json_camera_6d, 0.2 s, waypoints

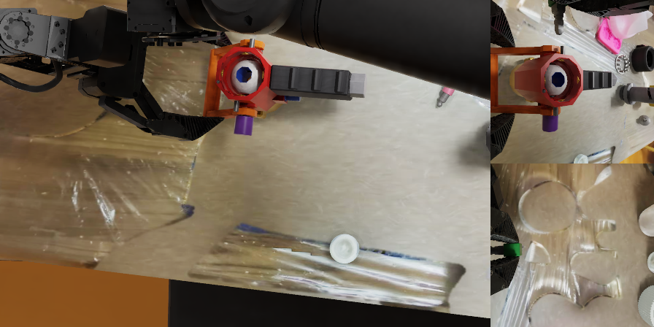R 8 -179 850, 27 -17 95, 96 6 -26, 16. L -16 -88 915, 85 13 51, -11 99 -6, 78. Camera 901, -25 -8 -96
{"right": {"position": [0.008, -0.179, 0.850], "rotation": [0.011, -0.984, -0.180, 0.963, 0.058, -0.262], "gripper": 0.016}, "left": {"position": [-0.016, -0.088, 0.915], "rotation": [0.516, 0.010, -0.857, -0.114, 0.992, -0.057], "gripper": 0.078}}

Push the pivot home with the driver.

{"right": {"position": [0.010, -0.180, 0.857], "rotation": [0.016, -0.983, -0.183, 0.962, 0.065, -0.264], "gripper": 0.000}, "left": {"position": [-0.016, -0.088, 0.915], "rotation": [0.517, 0.009, -0.856, -0.112, 0.992, -0.057], "gripper": 0.037}}
